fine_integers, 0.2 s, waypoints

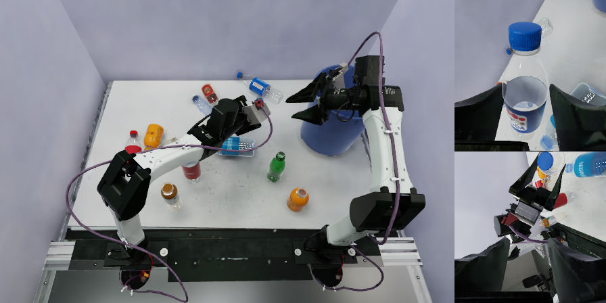R 320 -173 357, 42 79 -45, -23 -39 -89, 55. L 421 -43 218, 77 -56 -30, -60 -51 -62, 61. Camera -174 15 951, 51 0 -86, -1 -100 0
31988,-17296,35709,-19852,5128,-2887,5474,42114,-4305,21831,-19655,15349,-18383,6091

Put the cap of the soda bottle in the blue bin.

31993,-17296,35686,-19857,5141,-2894,5446,38176,-5672,29164,-14021,14666,-19735,2081
